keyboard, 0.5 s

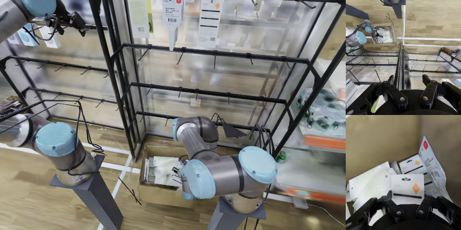R 56 1301 704, -9 90 43, 89 27 -37, 84. L -403 308 786, 6 88 47, -99 -1 14, 87. Camera 1453, 0 70 71, 100 0 0

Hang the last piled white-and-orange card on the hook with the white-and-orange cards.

R> a6 r44 s7 i14 l8 x11
